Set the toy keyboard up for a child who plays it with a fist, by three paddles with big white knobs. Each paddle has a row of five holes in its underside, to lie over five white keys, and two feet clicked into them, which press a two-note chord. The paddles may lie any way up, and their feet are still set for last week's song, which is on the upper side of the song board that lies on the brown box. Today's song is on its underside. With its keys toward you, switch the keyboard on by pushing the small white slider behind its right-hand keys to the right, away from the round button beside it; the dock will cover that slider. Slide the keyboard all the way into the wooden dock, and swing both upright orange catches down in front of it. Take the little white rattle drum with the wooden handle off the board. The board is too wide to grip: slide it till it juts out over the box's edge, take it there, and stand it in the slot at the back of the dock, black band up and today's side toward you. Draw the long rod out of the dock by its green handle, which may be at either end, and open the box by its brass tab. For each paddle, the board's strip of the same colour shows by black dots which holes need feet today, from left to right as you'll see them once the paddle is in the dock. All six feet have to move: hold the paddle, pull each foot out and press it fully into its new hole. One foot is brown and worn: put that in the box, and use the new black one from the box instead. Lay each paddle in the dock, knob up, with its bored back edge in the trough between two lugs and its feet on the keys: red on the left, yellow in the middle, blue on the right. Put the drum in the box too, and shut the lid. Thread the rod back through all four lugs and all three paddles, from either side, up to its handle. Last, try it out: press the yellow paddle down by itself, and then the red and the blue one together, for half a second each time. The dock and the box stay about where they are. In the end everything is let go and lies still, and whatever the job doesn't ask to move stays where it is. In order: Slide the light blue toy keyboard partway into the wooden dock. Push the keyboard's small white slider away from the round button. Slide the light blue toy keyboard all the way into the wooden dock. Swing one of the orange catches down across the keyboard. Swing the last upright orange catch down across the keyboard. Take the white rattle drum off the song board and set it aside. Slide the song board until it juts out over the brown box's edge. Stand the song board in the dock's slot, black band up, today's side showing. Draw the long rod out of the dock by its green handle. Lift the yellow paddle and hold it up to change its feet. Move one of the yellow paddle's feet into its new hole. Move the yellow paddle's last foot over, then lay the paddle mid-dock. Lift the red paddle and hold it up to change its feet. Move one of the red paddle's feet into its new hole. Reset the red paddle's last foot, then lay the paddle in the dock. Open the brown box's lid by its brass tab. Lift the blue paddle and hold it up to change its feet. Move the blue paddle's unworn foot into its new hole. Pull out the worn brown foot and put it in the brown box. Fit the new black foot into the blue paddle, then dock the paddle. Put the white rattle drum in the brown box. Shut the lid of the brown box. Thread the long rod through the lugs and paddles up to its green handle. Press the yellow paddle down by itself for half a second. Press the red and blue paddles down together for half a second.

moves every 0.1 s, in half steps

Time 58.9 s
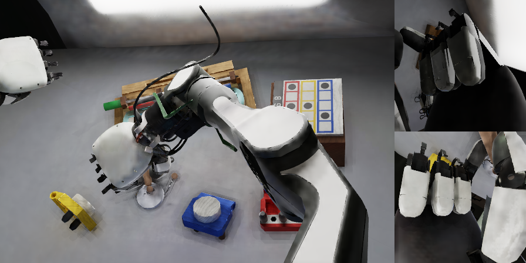C551 R434679366511597476593499537012 L384647402493600506585503552000

R500500500500498500523
R505472507500502502516
R508442513500504502511
R504450510500502502508
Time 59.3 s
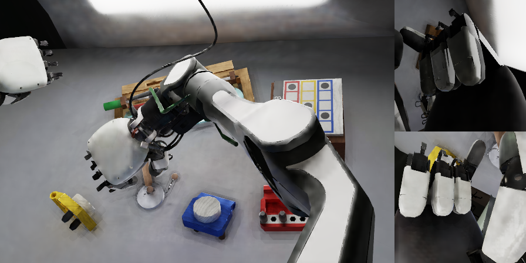C551 R433673365510596475593500537023 L384647402493600506585503552000

R516458511498514513506
R525466502491526520505
R536466500487532520500
R539462503487534520500
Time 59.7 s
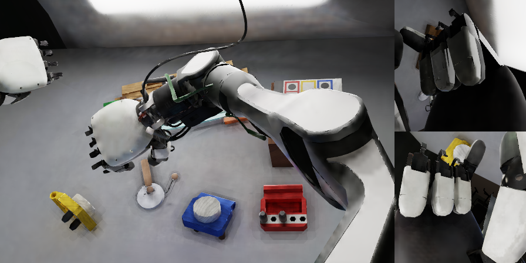C551 R435665366492595469597514521024 L384647402493600506585503552000

R538458506485534521500
R535460502483532519500
R535460502483532517500
R535462500483534517500
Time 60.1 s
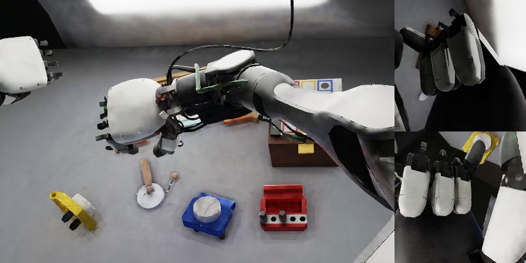C551 R440657366472588463596529497024 L384647402493600506585503552000

R535464502482534515500
R537466502480532516500
R537468502480532516500
R539472502478532514500
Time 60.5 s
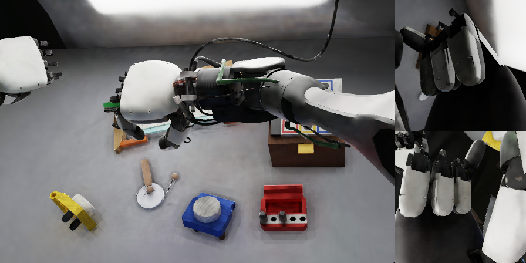C551 R445650367454579459588538472024 L384647402493600506585503552000

R540476499478532514500
R541478501478532514500
R538484500476532512500
R535488500476530512500
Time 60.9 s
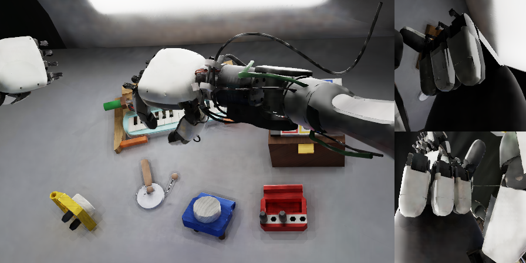C551 R451646367437566459576539448024 L384647402493600506585503552000

R532492499474530513500
R530492499473530511500
R530494499473530511500
R532494499473530511500
